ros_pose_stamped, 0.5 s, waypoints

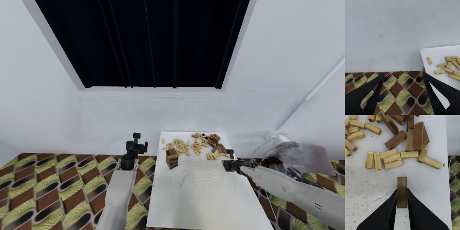R 499 -331 43, 50 2 -87, 2 -100 -1, 21. L 581 303 187, 89 8 -46, 1 -99 -15, 89. Base. Camera 154 61 769, 79 1 -61, 1 -100 0
right_pose: {position: {x: 0.4986, y: -0.3307, z: 0.0426}, orientation: {x: -0.966, y: -0.009, z: -0.259, w: 0.006}}
right_gripper: {position: 0.0215}
left_pose: {position: {x: 0.5810, y: 0.3026, z: 0.1866}, orientation: {x: -0.852, y: 0.035, z: -0.517, w: 0.067}}
left_gripper: {position: 0.0889}
base: {forward: 0.0000, left: 0.0000, turn_left: 0.000}

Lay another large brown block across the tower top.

right_pose: {position: {x: 0.5090, y: -0.2747, z: 0.1162}, orientation: {x: -0.952, y: -0.172, z: -0.251, w: 0.043}}
right_gripper: {position: 0.0000}
left_pose: {position: {x: 0.5809, y: 0.3025, z: 0.1864}, orientation: {x: -0.852, y: 0.034, z: -0.518, w: 0.066}}
